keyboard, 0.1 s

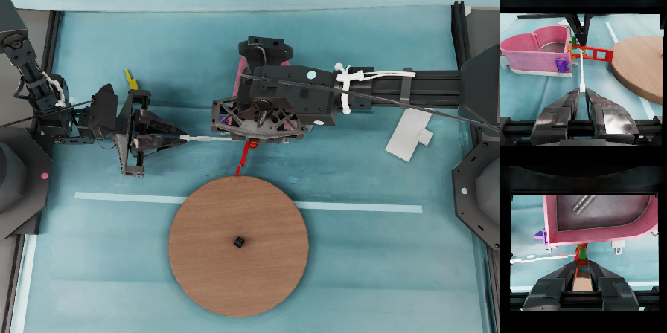R 40 748 271, -1 100 4, 100 2 -7, 17. L -95 774 274, 98 19 -2, -2 4 -100, 7. Camera 815, 4 96 27, 100 -4 0

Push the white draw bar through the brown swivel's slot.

R> x17 L> d1 x7
